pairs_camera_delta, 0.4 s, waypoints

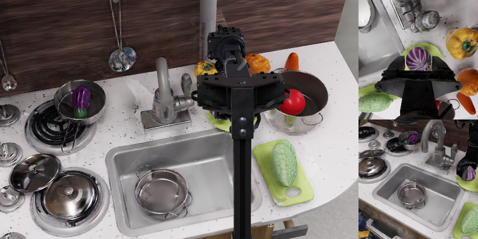R 79 -32 1082, 0 61 79, 12 -79 61, 49. Camera 937, 0 -62 -78

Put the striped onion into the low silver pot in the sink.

position x=+3 y=+2 z=+3 rotation rx=+0.2 ry=+0.0 rz=+0.0 grip=-5
